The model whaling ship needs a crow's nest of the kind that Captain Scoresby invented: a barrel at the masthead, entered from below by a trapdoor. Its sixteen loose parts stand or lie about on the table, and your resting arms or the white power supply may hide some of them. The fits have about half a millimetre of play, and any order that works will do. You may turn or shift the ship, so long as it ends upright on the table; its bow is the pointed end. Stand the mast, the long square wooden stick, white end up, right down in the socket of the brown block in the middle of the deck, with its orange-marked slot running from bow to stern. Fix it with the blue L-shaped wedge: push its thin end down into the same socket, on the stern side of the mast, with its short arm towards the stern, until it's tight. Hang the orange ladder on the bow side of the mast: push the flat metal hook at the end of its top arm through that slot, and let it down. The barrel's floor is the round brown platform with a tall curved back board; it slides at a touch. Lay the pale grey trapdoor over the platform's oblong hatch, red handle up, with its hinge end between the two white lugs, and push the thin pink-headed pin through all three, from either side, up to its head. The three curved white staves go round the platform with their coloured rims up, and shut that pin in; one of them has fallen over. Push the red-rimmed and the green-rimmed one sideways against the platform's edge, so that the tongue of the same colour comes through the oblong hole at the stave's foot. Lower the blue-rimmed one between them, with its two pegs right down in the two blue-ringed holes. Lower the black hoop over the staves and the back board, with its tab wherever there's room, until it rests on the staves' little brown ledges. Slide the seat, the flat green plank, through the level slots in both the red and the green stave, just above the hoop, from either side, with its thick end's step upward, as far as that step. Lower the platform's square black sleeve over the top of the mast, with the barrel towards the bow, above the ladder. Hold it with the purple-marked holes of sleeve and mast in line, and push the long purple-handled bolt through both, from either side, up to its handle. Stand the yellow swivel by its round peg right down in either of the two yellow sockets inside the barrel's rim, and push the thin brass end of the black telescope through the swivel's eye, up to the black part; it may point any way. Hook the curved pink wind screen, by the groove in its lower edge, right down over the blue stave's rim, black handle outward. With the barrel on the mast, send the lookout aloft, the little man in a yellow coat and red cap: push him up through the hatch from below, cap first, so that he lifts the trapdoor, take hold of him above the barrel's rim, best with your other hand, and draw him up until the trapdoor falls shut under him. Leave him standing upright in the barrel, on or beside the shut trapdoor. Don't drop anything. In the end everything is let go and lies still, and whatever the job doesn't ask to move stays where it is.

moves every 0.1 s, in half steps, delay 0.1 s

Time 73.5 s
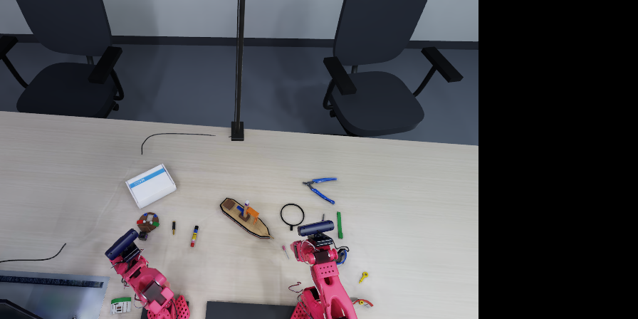C556 R544699315491588546598499520018 L414711311440565547573520566014

L496496503
hold
hold
hold
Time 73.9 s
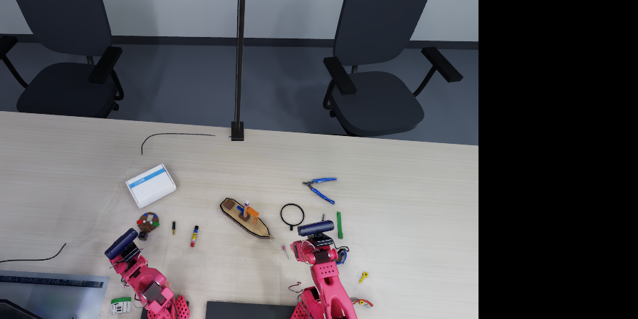C556 R544699315491588546598499520018 L414711312439564547572519567014

L502504502495500493500
L507506503490502487500
L507504503483504478500
L504504501476502471500
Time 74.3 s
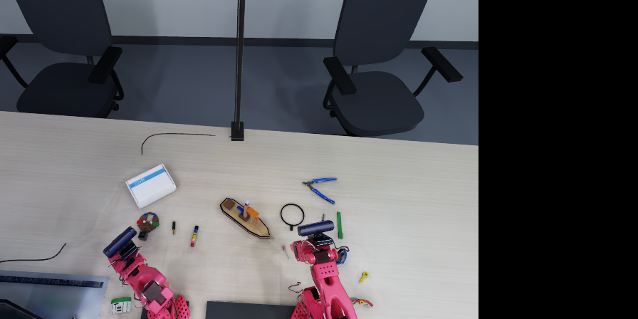C556 R544699315491588546598499520018 L414711312446573542573517566014

L505502503473502466500
L504502501468502460500
L505500503468502460500
L505500505468502462500
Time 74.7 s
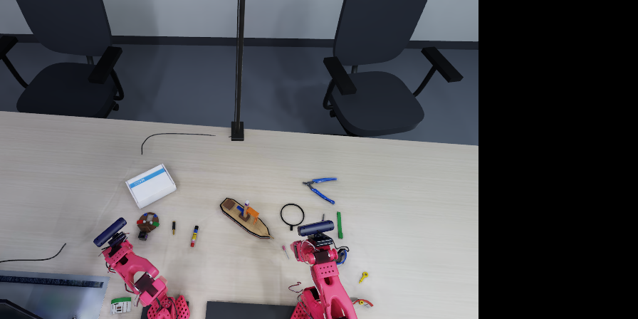C556 R544699315491588546598499520018 L415713311470593522577510562014

L505500505473502466500
L503500506476502471500
L505500503480502477500
L505500503485502482500
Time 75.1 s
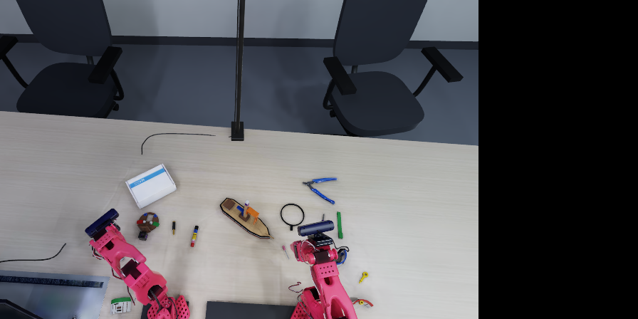C556 R544699315491588546598499520018 L416713311493600503579503561014

L501506506490502489500
L499512506497502496500
L503518504498504498500
L508524499497504496500
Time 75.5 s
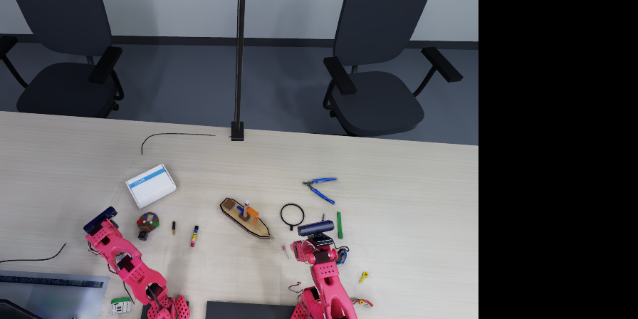C556 R544699315491588546598499520018 L415715311499600499579502561014

L506520497
L503518495497502496500
L497510496
L496504499500502500500
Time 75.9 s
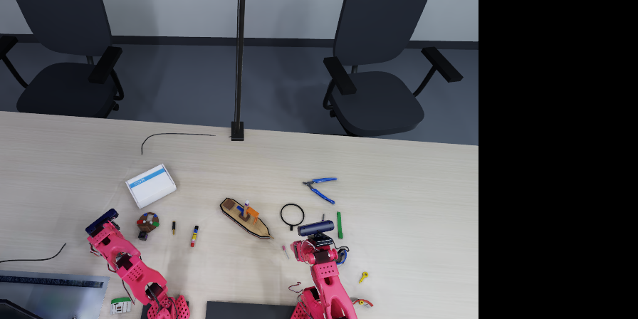C556 R544699315491588546598499520018 L416718311500600498579501561014

L498500498
L499500494500502498500
L499500496
hold
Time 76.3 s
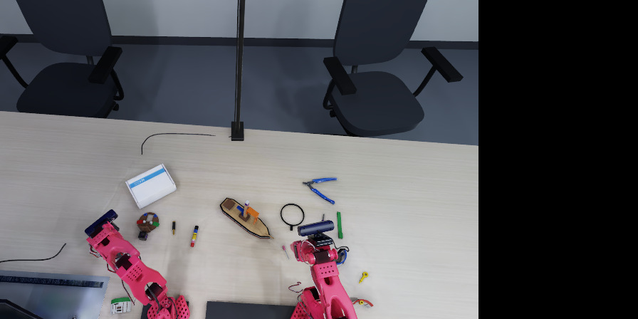C556 R544699315491588546598499520018 L415718311500600498578501562014

hold
hold
L500500500500504500486
L500500500500502500486
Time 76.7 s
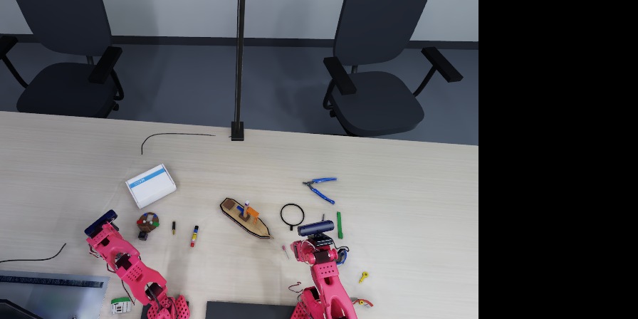C556 R544699315491588546598499520018 L415718311500600498579501561006

L502500500500502500495
hold
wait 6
L498490500
L498478500500500502498
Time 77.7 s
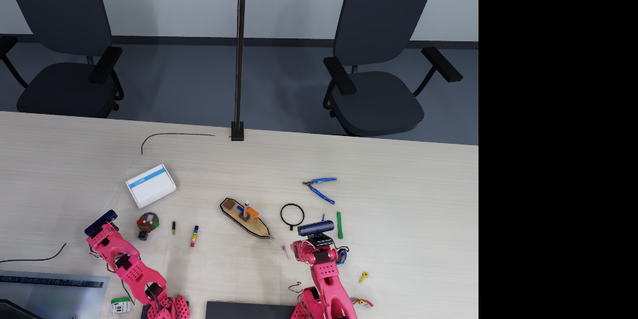C556 R544699315491588546598499520018 L415718310500600498580501560003

L513472508500502502498
L527468516500506502498
L565472527500514500498
L592478531500518500498
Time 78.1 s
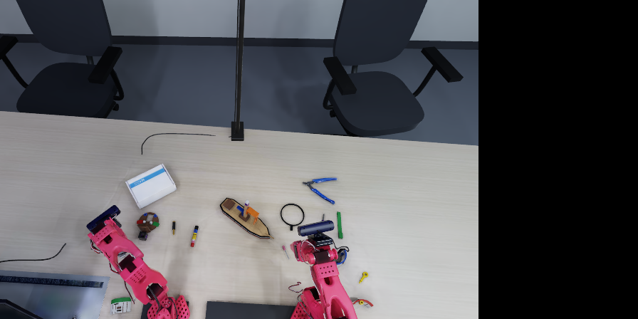C556 R544699315491588546598499520018 L424711315498600500585502553003

L613486513498526498498
L621488498498526500498
L622496490500530500498
L617502487502532500498
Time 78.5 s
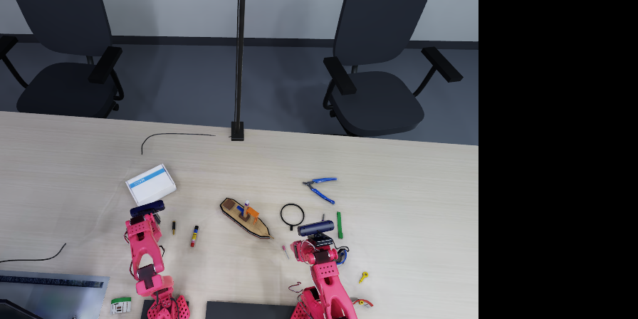C556 R544699315491588546598499520018 L447709316498600500594502535003

L614506489500532500498
L613506495500534500498
L615506499500532500498
L617508501500530500498
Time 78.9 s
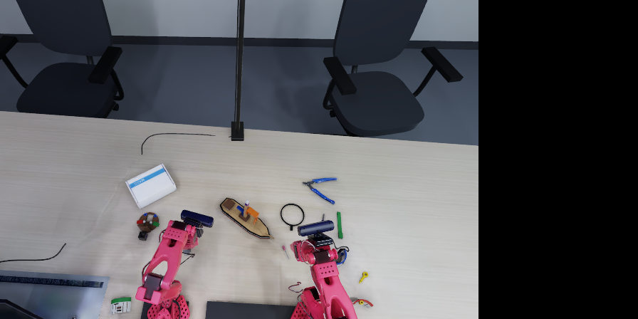C556 R544699315491588546598499520018 L471710314497600499599503510003

L608508494504526497498
L601512483504522497498
L584512477502518498498
L567512474504514497498
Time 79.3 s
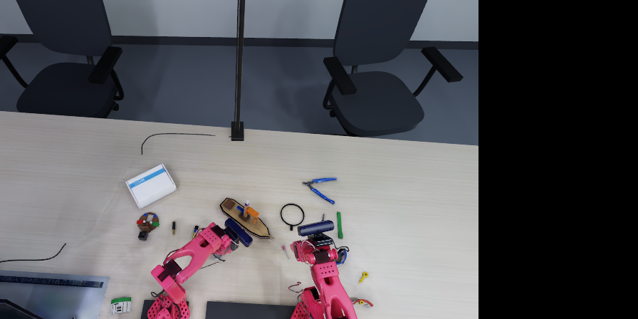C556 R544699315491588546598499520018 L492713310497600500600503490003

L540520482502506498498
L517528489500502500498
L505522495
L501516496
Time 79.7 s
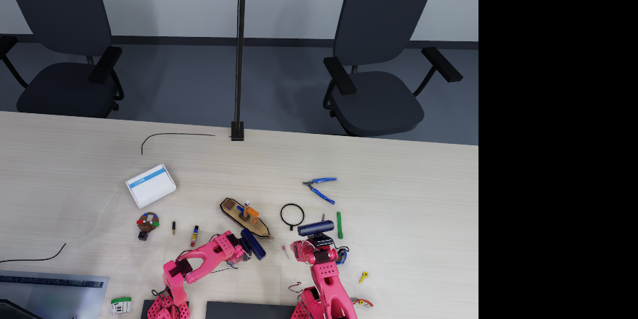C556 R544699315491588546598499520018 L498717308499600501599501486003

L500510498
L500506498
L500504498
hold
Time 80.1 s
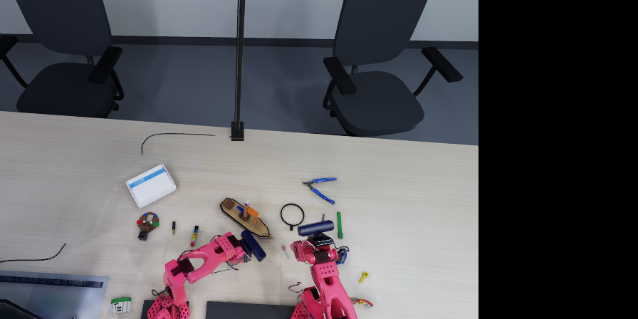C556 R544699315491588546598499520018 L498718308499600501599501486003

hold
hold
R500500500500500500492 L500502498500498500514
R500500500500500500492 L500502498500500500508
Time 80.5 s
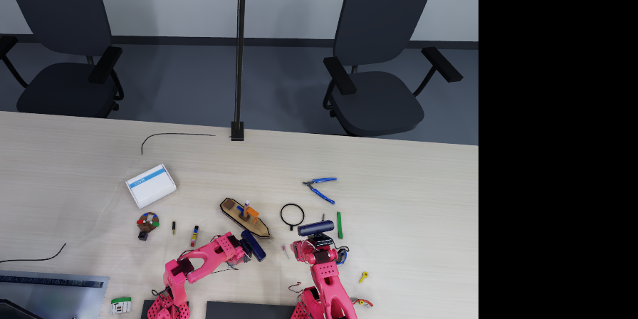C556 R544699315491588546598499520016 L498718308499600501599501487005

R500500500500500500495 L498500498498500502505
hold
hold
hold
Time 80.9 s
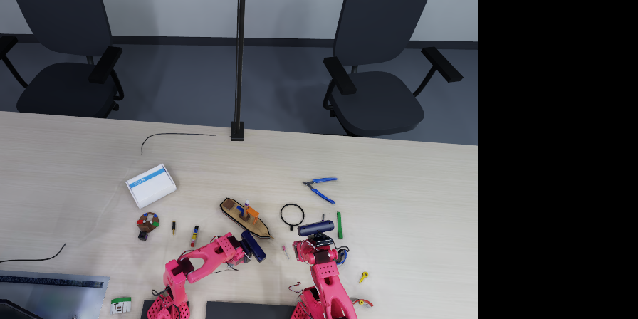C556 R544699315491588546598499520011 L498718308499600501599502487011

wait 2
L502496500
L506492499
L505476503502498498500
L501462508503496495500
L483456521507484491500
L464458530510474486500
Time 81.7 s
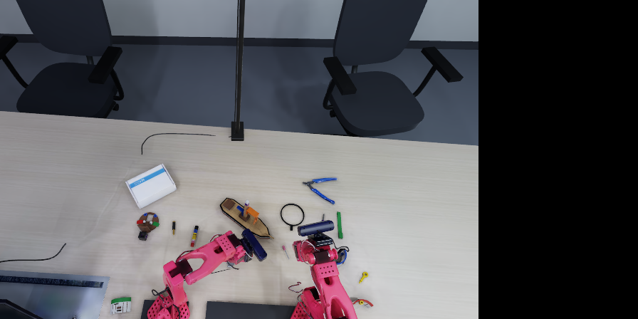C556 R544699315491588546598499520011 L497712309502600503600499490011

L435458538517456481500
L415458541525446478500
R489500506503500504500 L406464532531442479500
R479502509503500508500 L400472521532440483500
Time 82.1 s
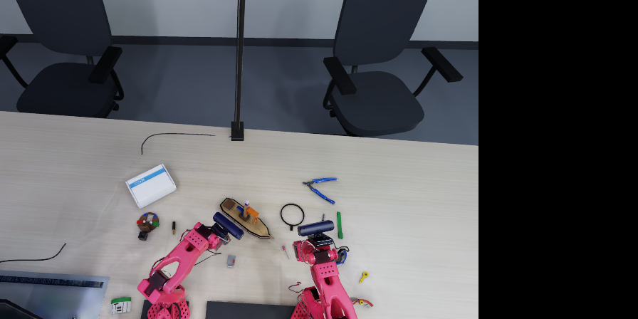C556 R544699316491589546598500518011 L481703317512597523595482525011

R459508510500502516500 L414482509528448488500
R441516509497506523500 L429490500525456492500
R415522502493508531500 L451496497518470495500
R398528495487510536500 L469500497512480498500
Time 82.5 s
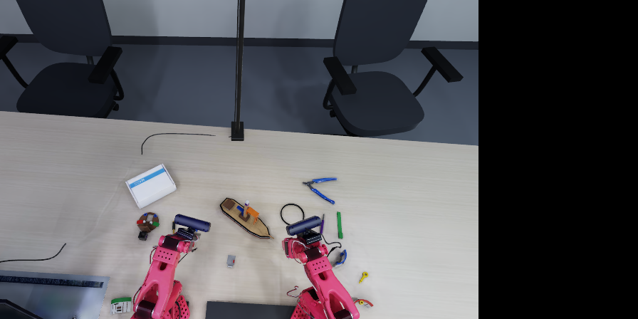C556 R531702318479586546598518512011 L466700318507590543581469550011

R394532477483510537500 L484500498506490499500
R389534464480510539500 L494500501
R408530455481508533500
R430526452481506525500
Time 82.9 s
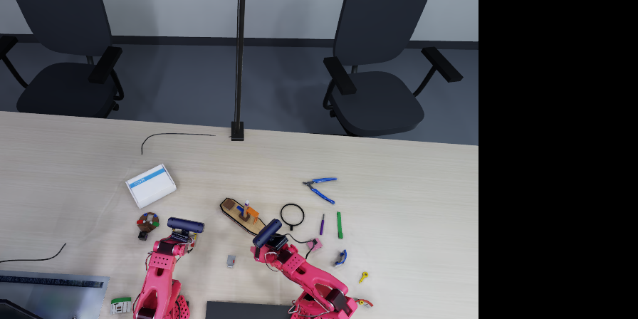C556 R509708312459583537589545499011 L464700318506589546578468553011

R454518464486504516500
R474516472489500508500
R485508484495500505500
R495502493
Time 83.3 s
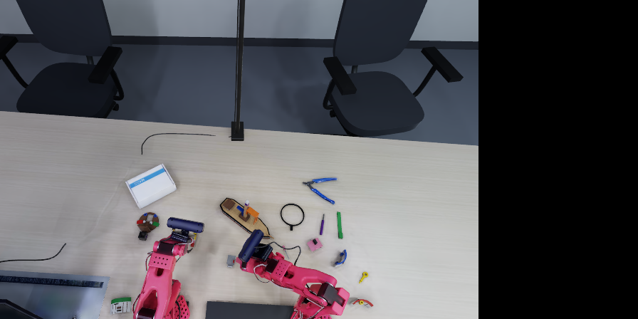C556 R502711307453582531585552493011 L464700318505589546578468553011

R497500496
R497502496
R497502496
R497500496
hold
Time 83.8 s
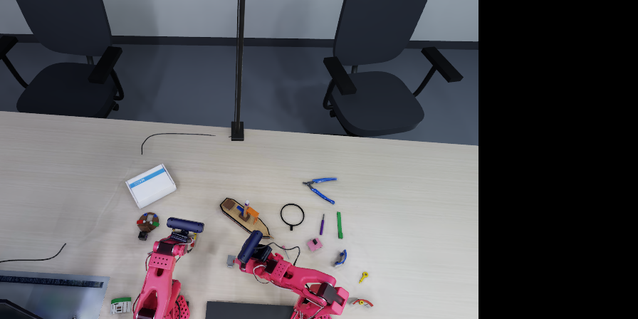C556 R502711306452582531585552493011 L464700318505589546578467553011

hold
hold
hold
R498502500497498492506
R494500503494498485506
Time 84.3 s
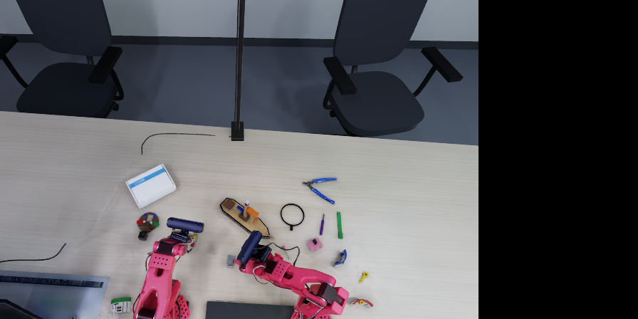C556 R502712306454583530586550493013 L464700318505589546578467553011

R491500505486498474500
R491500507481498464500
R489500508478498463500
R487500506481498464500
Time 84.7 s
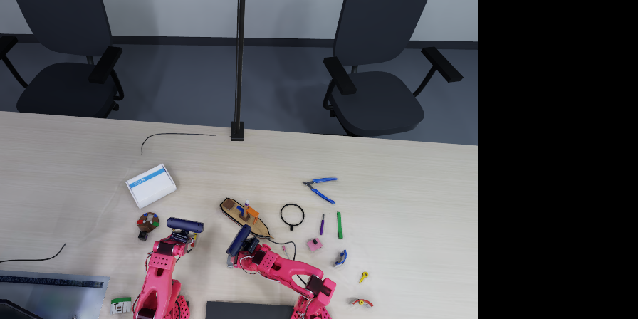C556 R501713307476596517596526487016 L464700318505589546578467553011

R489500506483498470500
R491498507486498476500
R495498505489498479500
R494498503492498485500
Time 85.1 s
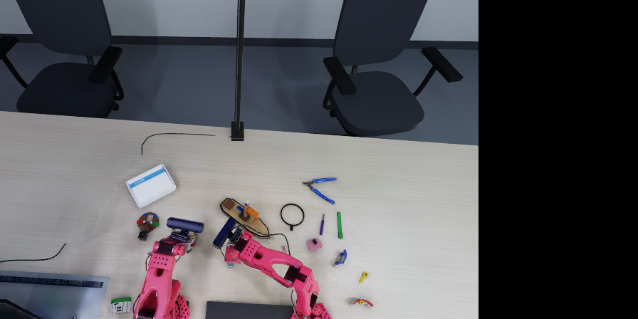C556 R500714308496600505599505485016 L464700318505589546578467553011

R496502503495498491500
R498508500497498492500
R502516502497498494500
R505520503
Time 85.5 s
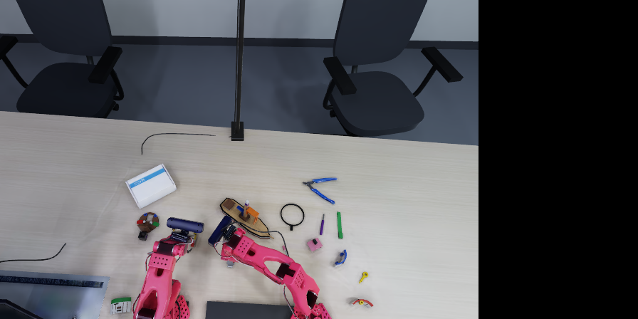C556 R499716308502600501599498485016 L464700318505589546578467553011

R505518503
R504516501
R500508500
R496502501
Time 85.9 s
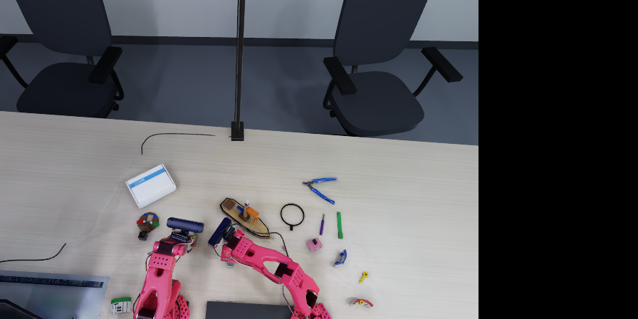C556 R499718308502600501599498485016 L464700318505589546578467553011

R494500501
R492496501
R496498499
hold
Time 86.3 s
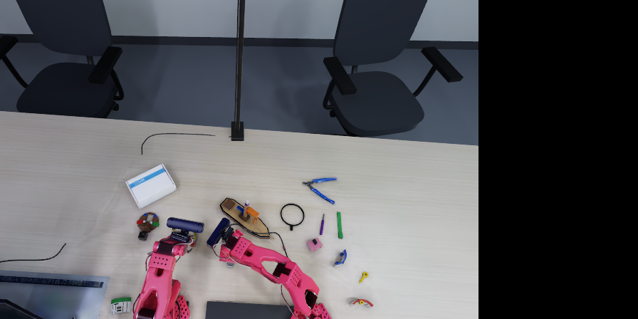C556 R498719308501600502599499486016 L464700318505589546578467553011

hold
hold
R502498500500500498484
R500498500500500500484
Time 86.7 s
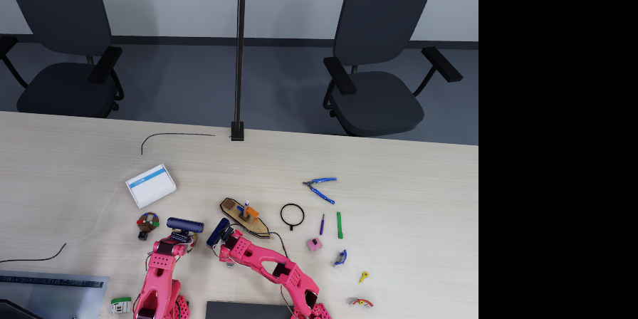C556 R498719308502600502599499486008 L464700318505589546578467553011

R500500500500500500493
hold
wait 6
R498488500500500502498
R496474503503498504498
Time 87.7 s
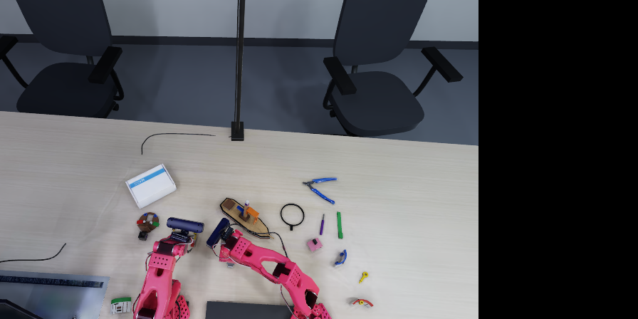C556 R498718308502600501599498486003 L464700318505589546578467553011

R511464506500502502498
R524458511500510500498
R543462516500518502498
R562470521500524502498
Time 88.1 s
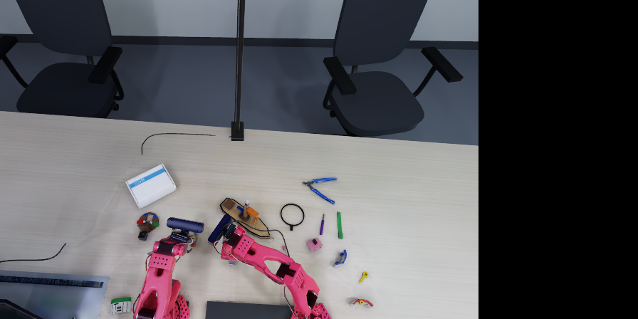C556 R502710309501600502598499481003 L464700318505589546578467553011

R548482513500518500498
R551494504500518500498
R565496500500524502498
R555498502500522502498
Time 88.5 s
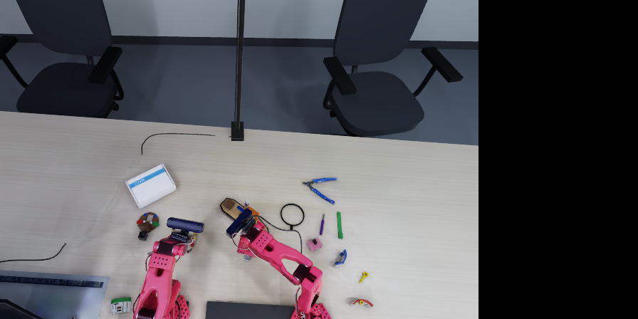C556 R514707310502600501594499467003 L464700318505589546578467553011

R551508492500520500498
R563514487500524502498
R549514491500518500498
R544518485500516500498
